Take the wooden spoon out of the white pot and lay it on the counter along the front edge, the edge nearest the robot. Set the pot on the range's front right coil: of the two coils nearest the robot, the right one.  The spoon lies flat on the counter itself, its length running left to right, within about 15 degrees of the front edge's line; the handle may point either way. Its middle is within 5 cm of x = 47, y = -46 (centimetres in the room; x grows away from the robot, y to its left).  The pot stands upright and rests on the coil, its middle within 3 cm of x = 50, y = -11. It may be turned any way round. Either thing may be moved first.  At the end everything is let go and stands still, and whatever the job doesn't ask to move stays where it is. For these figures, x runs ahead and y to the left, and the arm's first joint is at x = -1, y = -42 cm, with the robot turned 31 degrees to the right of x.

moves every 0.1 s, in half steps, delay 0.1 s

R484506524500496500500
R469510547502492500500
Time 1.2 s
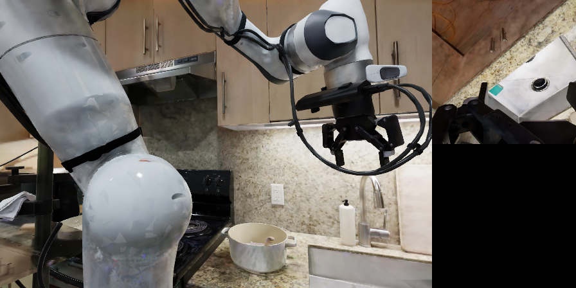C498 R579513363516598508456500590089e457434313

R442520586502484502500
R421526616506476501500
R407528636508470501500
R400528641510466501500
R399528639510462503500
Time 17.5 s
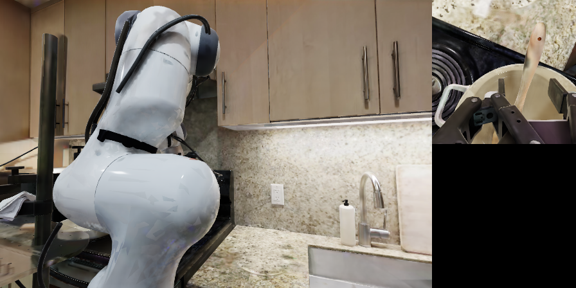C498 R471551473534594503502502400054e476442362

R492486501494508497500
R493484495494506497500
R491484493494506497500
R493486493494504497500
R493488493494504499500
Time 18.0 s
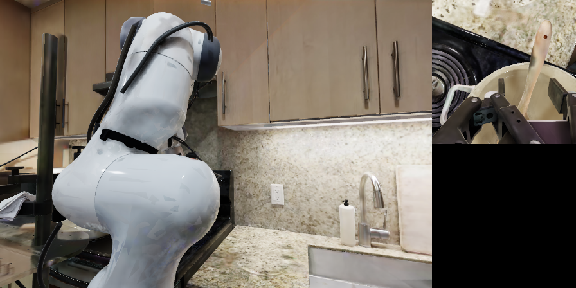C498 R471551474534594502501502400054e477444364

R493490493496504498500
R493490493496504498500
R493490493496504498500
R493490493496504498500
R493490493496504498500
R493490495496504498500
R494490497
R496494498
hold
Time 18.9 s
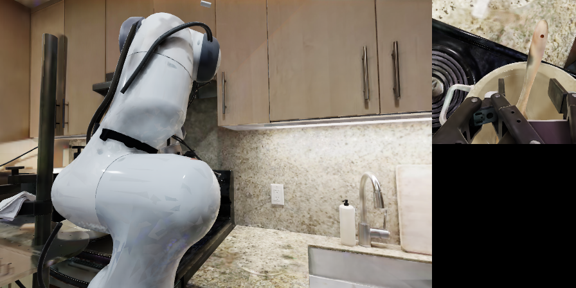C498 R470549473535594501501501400054e476444364

hold
hold
hold
R496502498
R496502498
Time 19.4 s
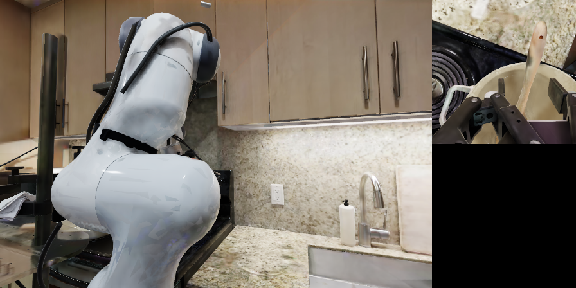C498 R470549473535594501500501400054e476444364

R496502498
hold
hold
hold
hold
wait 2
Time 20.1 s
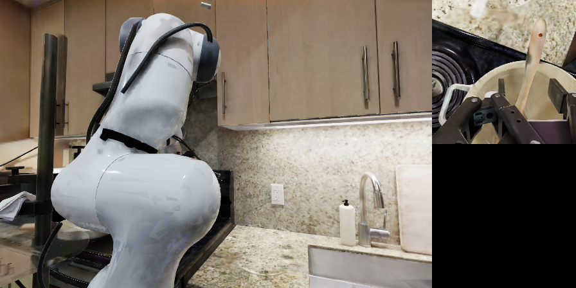C498 R470549473535594500499500400054e476444365

R519510488499504494500
R538522474499510488500
R555540464498516480500
R568554459499520472500
R567570465499518472500
R562580474499516472500
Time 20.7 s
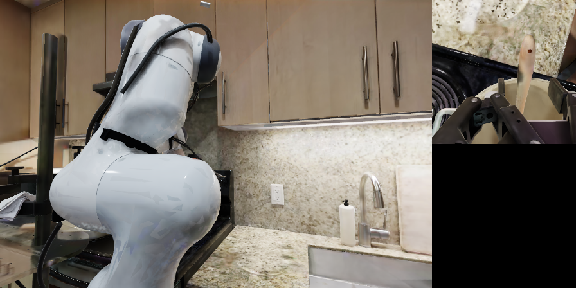C498 R478556468543590494489498401054e477445366

R547568483500510480500
R533552491501504488500
R520530496501500494460
R514510501504498496460
R508502503506498495460
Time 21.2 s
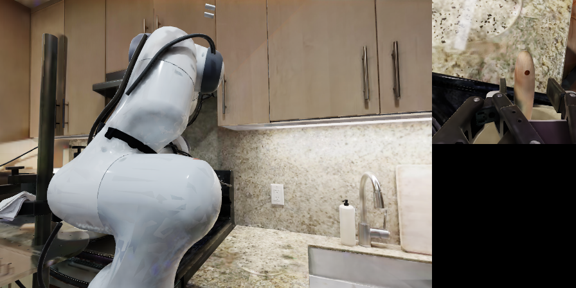C498 R484566465548587489483497402040e478449371

R509500505506496495460
R507498505506496495470
R507498505506496495476
R516490502506496503477
R528482501507496511477
R540472498511496525490
